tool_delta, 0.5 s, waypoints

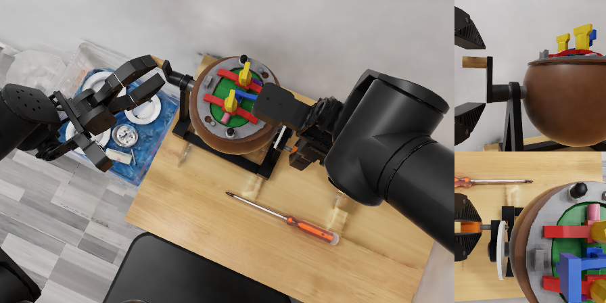R 137 737 168, -10 99 5, 45 0 90, 14. L -137 719 330, 80 -1 60, 2 100 -1, 74. Camera 884, 0 97 23, 100 0 0

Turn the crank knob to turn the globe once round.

R500500500500500500486 L491481501499509503496
